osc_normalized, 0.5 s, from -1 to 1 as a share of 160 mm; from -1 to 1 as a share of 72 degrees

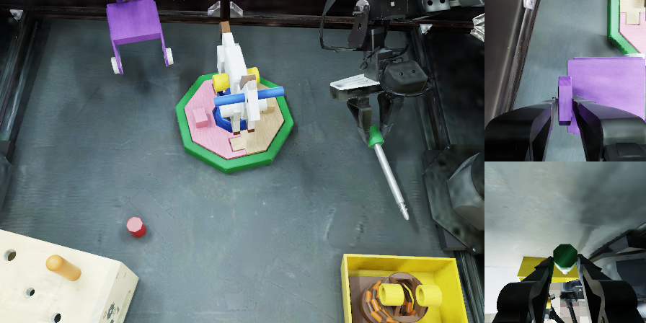R 102 -275 70, -66 -19 -73, 26 -96 1, 26. L 319 176 176, 9 -33 -94, -97 -26 0, 12. Camera -261 -11 699, 44 -4 -90, 1 -100 5

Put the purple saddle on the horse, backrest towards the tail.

[0.000, 0.000, 0.000, 0.000, 0.000, 0.000, 1.00, -0.221, -0.420, 0.505, 0.004, -0.003, -0.006, 1.00]
